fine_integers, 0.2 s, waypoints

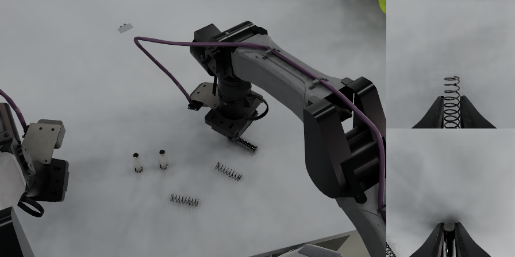R 458 -89 15, -7 -5 -100, 63 -77 -1, 10. L 416 258 66, 36 -15 -92, -34 -94 2, 14. Camera 10 106 815, 51 -13 -85, -24 -97 0
45767,-8943,1547,29333,10481,-1316,963,41638,25772,6606,29540,-5150,5956,1375

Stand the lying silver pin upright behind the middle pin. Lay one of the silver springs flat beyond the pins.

46510,-8667,4383,29678,10633,443,0,43252,23148,10415,29583,-4893,6244,0
